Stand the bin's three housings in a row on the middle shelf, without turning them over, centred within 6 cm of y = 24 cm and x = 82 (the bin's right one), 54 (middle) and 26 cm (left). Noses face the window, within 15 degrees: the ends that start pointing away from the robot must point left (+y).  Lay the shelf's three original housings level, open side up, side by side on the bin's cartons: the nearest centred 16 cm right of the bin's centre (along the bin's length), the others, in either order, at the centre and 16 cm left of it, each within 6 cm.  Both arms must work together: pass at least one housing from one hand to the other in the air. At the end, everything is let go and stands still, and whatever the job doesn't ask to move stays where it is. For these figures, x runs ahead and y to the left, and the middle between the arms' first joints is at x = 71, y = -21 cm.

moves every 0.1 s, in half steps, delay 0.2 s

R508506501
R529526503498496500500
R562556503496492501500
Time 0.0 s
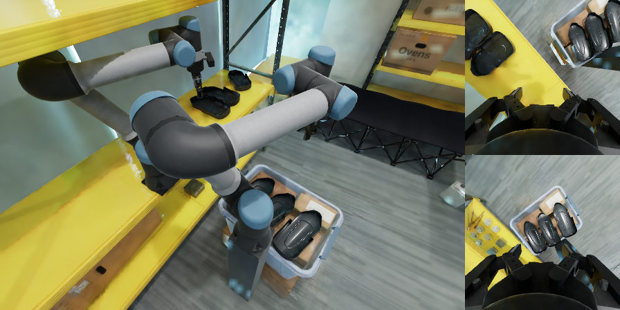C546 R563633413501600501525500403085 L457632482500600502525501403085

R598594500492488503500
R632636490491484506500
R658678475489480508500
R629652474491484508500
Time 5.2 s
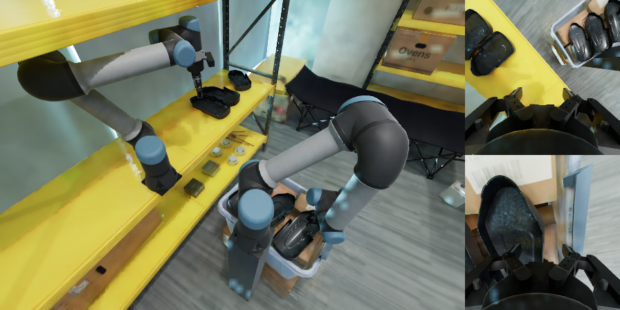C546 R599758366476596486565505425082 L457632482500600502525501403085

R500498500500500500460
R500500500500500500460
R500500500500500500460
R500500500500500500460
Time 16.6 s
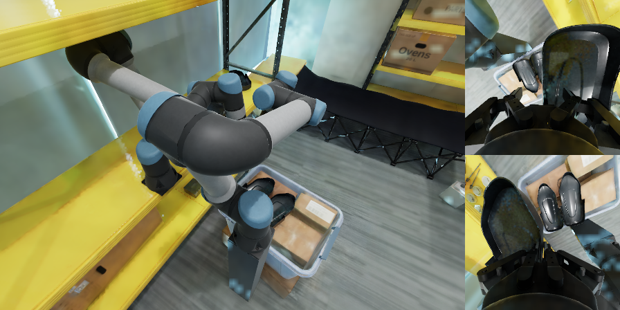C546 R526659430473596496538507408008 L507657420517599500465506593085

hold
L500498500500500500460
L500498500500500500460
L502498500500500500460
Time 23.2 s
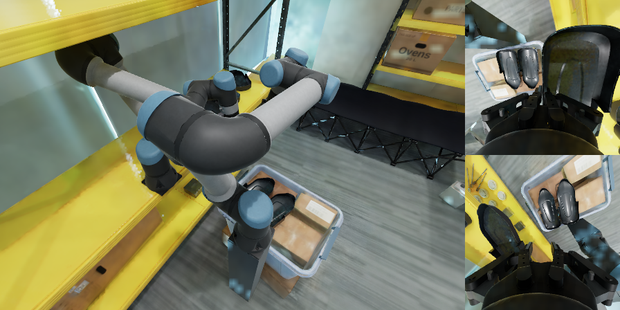C546 R531640430473596496538507408040 L497665441512599506434504575003

L324570657501392508497
L287578657501378508497
L323564620501402506497
L300566608501394506497
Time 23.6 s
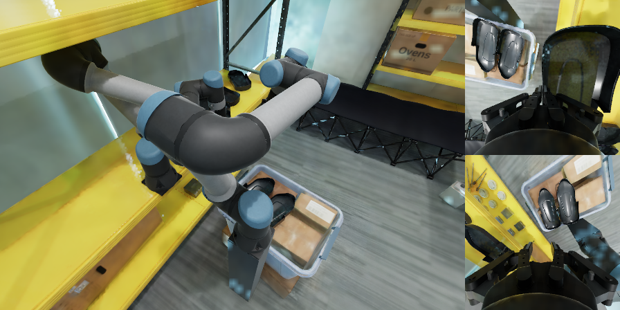C546 R530640430473596496538507408040 L480673462506599510409501541003

L282568587501390508497
L257574573501380508497
L304558551501404508497
L298560531501402508497
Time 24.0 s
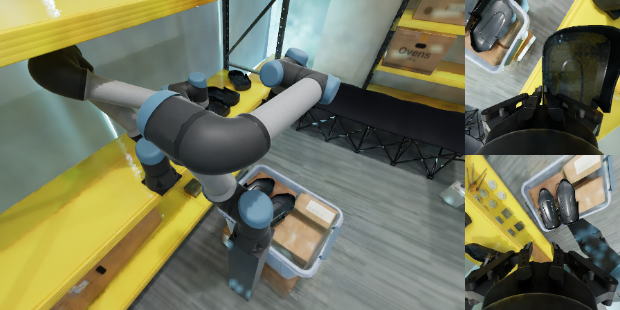C546 R530640430473596496538507408040 L456681477498599511400498497003

L301558510501404508497
L298558495501402508497
L303556480501404508497
L324550470503412508497
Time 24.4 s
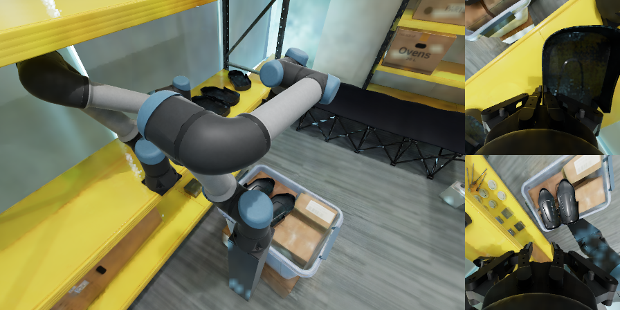C546 R531640430473596496538507408040 L430689481490599508410494456003

L356540468503426506497
L395530471503446504497
L433518480500464502497
L461510489500480502497
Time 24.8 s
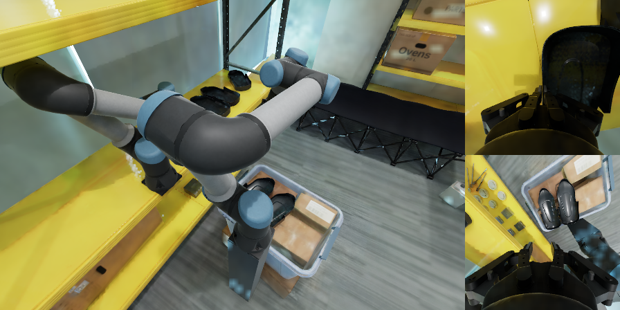C546 R531640430473596496538507408040 L409695479484599504432492427003

L480504493500490500497
L489502498
L496500499
hold
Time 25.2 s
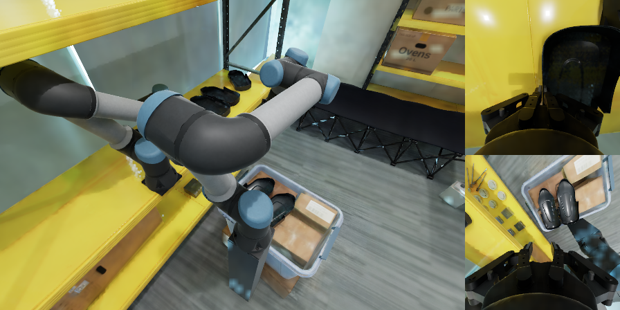C546 R531640430473596496538507408040 L403697477483599503441492420003

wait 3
L500502500
L500504500
L500506500
L500508500502498500497
L500508500
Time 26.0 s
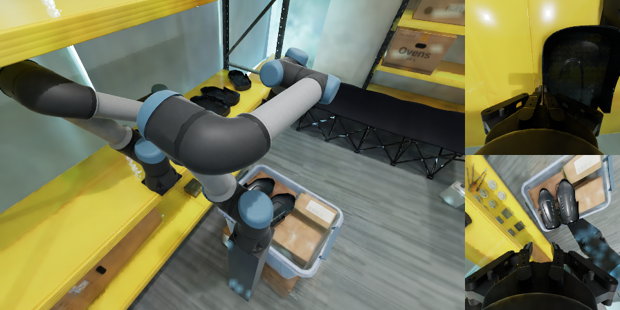C546 R531640430473596496538507408040 L402697477483599503442492419003

L500510500
L500510500
L500508500
L500508500
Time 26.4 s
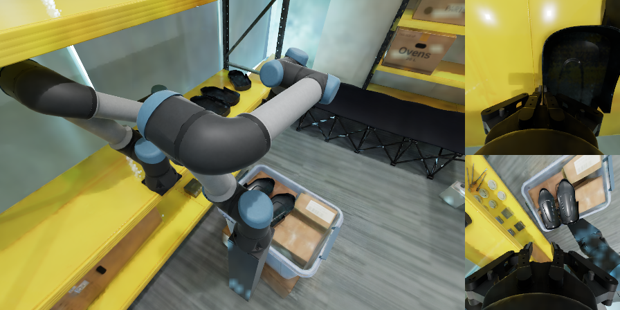C546 R531640430473596496538507408040 L402698477484599503442493419003

L500508500
L500508500500500498497
L500508500
L500510500
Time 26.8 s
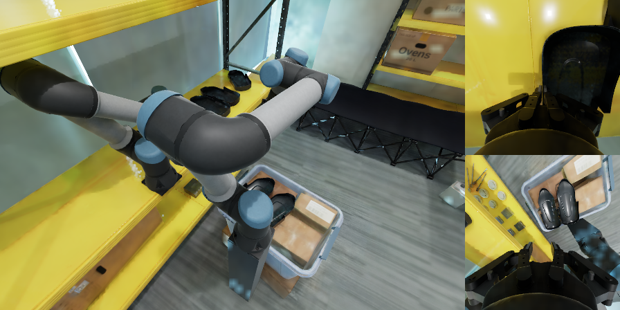C546 R531640430473596496538507408040 L402699477484599503442493418003

L500510500
L500510500
L500508500
L500508500
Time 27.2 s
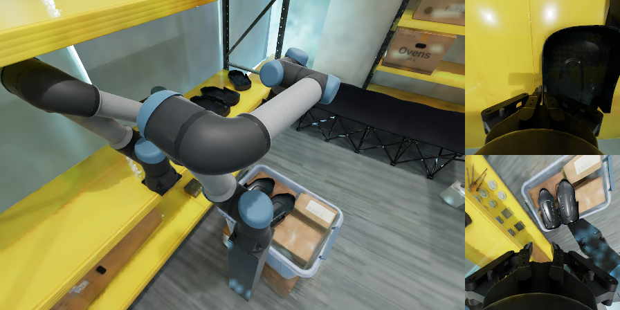C546 R531640430473596496538507408040 L403700477485599504443494418003

L500508498
L500508498
L500508498
L500510500
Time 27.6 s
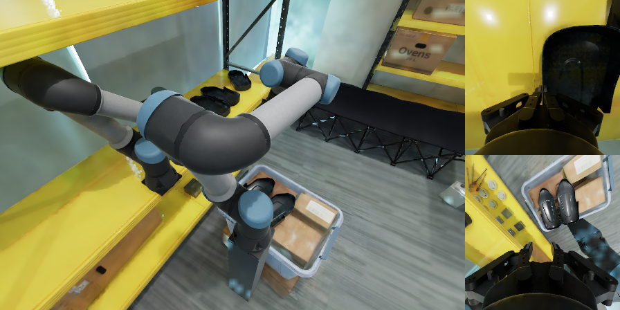C546 R531640430473596496538507408040 L403701477485599504443494418003

L500510500
L500500500
L500500500
L500496500
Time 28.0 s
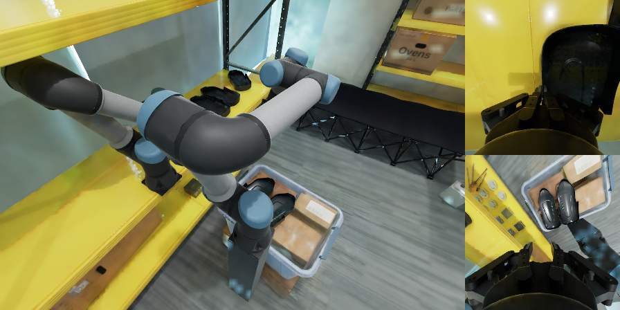C546 R531640430473596496538507408040 L403701477485599504443494418003

hold
hold
hold
hold
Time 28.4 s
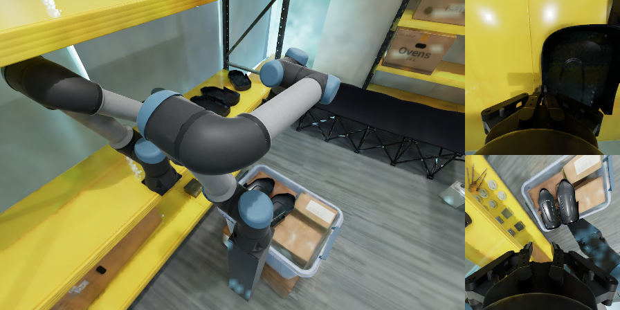C546 R531640430473596496538507408040 L402702476485599503443494418003

hold
L500498502502500500537
L500500502502500500537
L500500500502500500537
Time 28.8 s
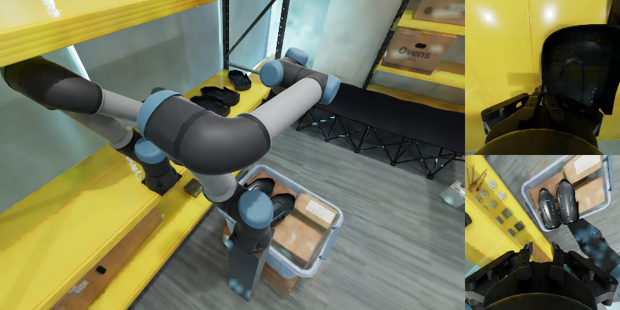C546 R531640430473596496538507408040 L402701477485599503442494418003

L500500500500500500537
L500502498500500500529
L500502498500500500514
hold
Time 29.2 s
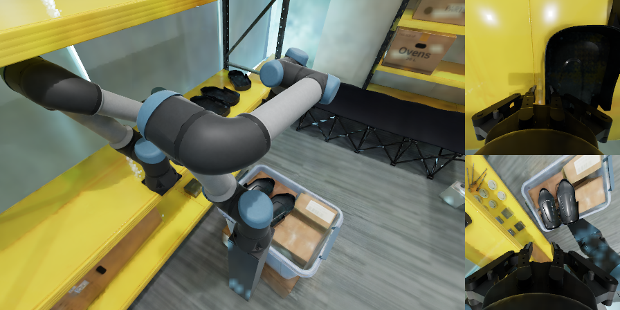C546 R531640430473596496538507408040 L403701477485599504442494418032

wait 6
L500480500
L500460500
L504432511499500496500
L506408523497500492500
L517400546495502485500
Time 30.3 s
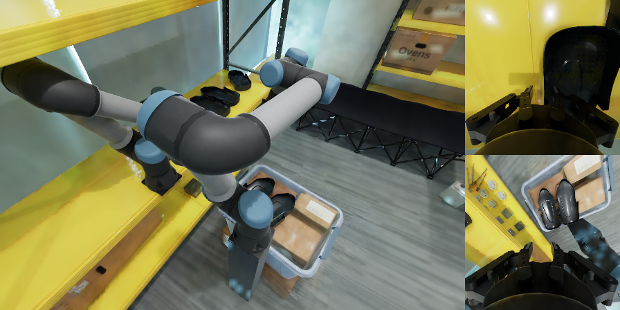C546 R531640430473596496538507408040 L402700476485599504442494418040

L522400565492502477500
L521424557494502479500
L514448544495502485500
L509470527498502490500
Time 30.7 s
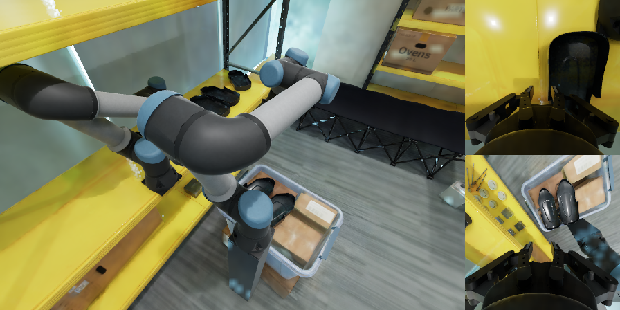C546 R531640430473596496538507408040 L404689481490599502442496419040

L505484513
L501492508
L501496504
hold
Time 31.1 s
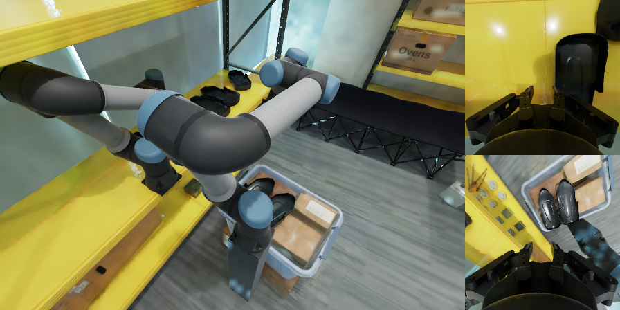C546 R531640430473596496538507408040 L405684485495600501441498419040

hold
hold
hold
hold
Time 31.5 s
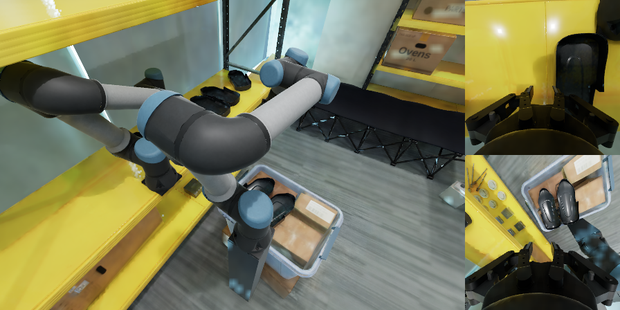C546 R531640430473596496538507408040 L406684485496600501441498419040

L509498506498500498500
L532490529495500493500
L568480561491500483500
L608472602487500472500
L647470644484502460500
L674476681481502451500
L642486651486502460500
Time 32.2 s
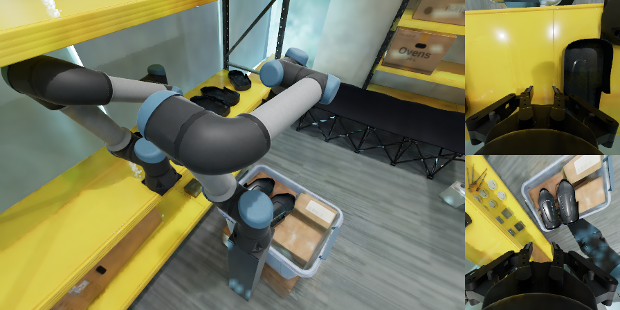C546 R531640430473596496538507408040 L412682491502600497441499419040

L651498669486502456500
L654514681485502454500
L658528694485502450500
L652540696485502450500
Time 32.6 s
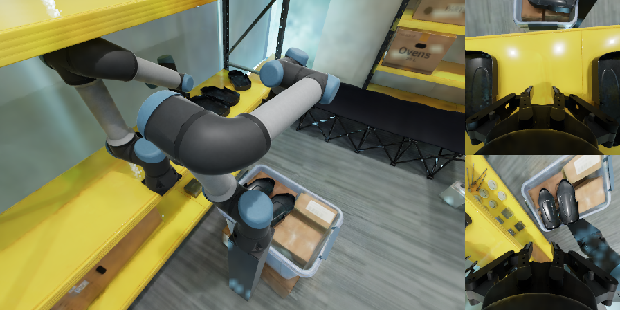C546 R531640430473596496538507408040 L431679511520598490440504420040

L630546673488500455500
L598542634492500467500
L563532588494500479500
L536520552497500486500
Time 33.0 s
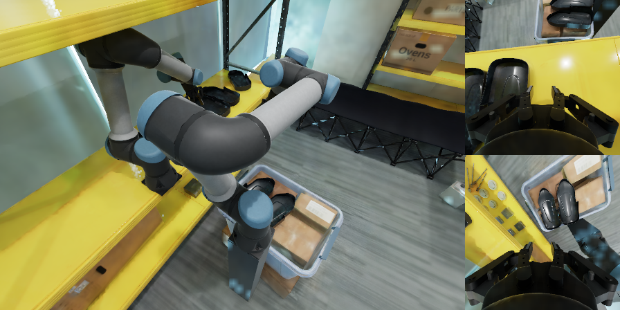C546 R531640430473596496538507408040 L449683533538591484441511420040

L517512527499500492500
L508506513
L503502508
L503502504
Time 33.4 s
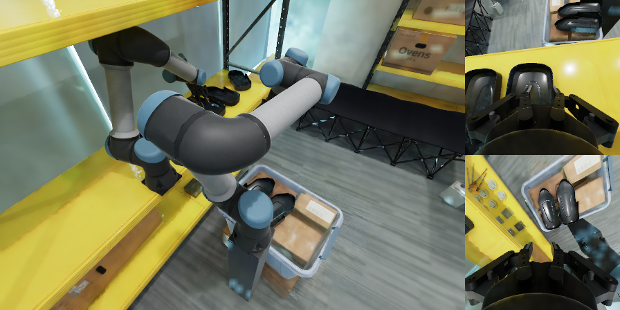C546 R531640430473596496538507408040 L455686541545588482442513420040

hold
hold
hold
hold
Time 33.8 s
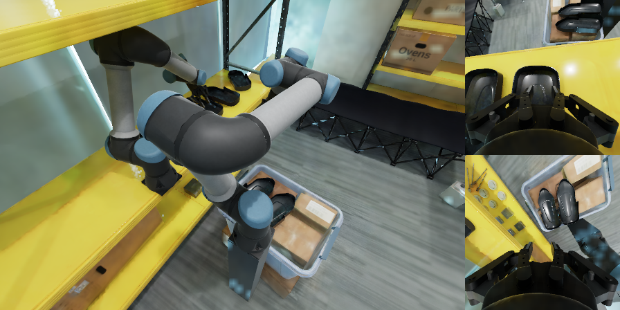C546 R531640430473596496538507408040 L455686542546587482442514420040

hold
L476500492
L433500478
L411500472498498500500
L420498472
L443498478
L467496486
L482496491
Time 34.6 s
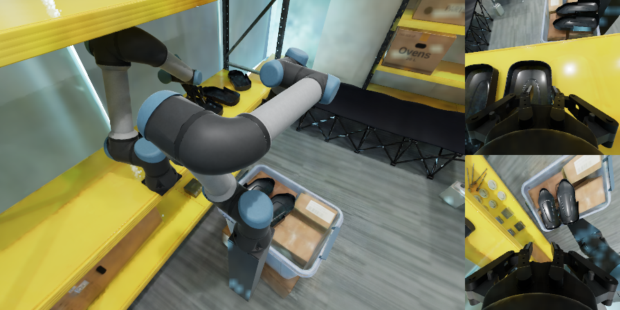C546 R531640430473596496538507408040 L447687540546587482443514419040

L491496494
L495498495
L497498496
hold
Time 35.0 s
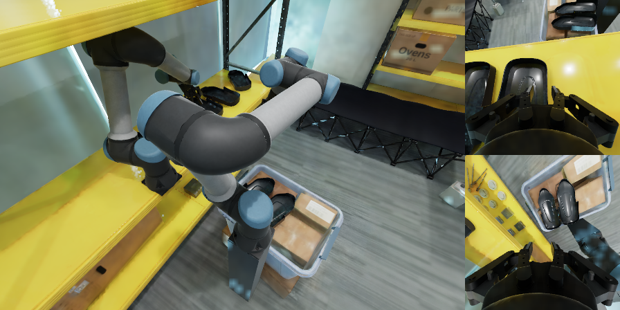C546 R531640430473596496538507408040 L445687539546587482443513419040

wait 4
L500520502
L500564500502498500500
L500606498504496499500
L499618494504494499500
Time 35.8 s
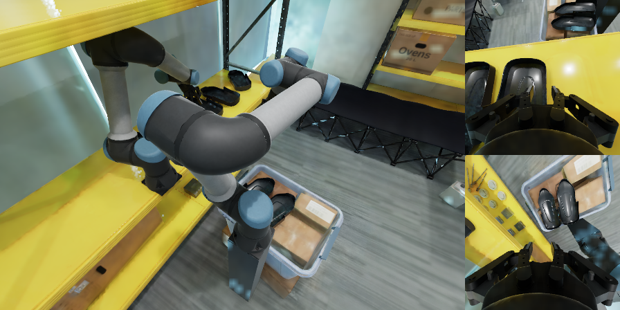C546 R531640430473596496538507408040 L444687538546587482443513419040

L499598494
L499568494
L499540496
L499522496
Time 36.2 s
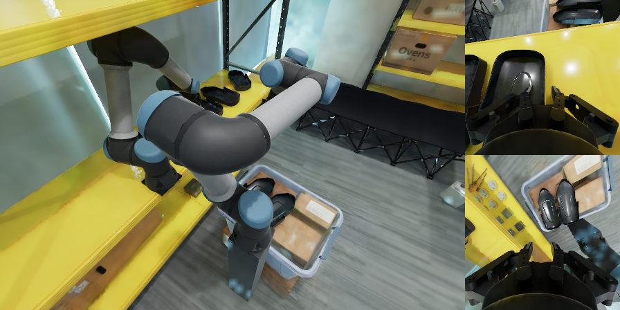C546 R531640430473596496538507408040 L444698538547587485445515418040

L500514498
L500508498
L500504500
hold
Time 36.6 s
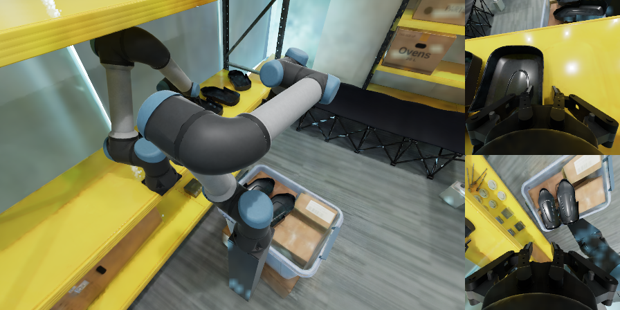C546 R531640430473596496538507408040 L444702538547587485445515418040

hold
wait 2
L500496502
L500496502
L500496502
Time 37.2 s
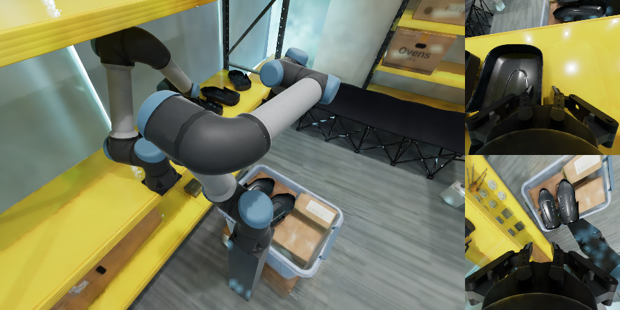C546 R531640430473596496538507408040 L444703537547587485445515418040

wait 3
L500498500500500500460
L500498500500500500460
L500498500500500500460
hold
